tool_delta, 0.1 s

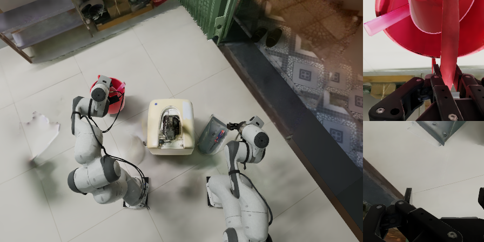R 366 1135 357, -2 87 50, -100 2 -8, 88. L -489 1190 621, -28 79 55, -90 -1 -44, 20. Camera 1564, 2 95 31, 100 -3 0

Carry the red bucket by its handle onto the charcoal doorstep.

R491507486495500494500 L468499452504500505480
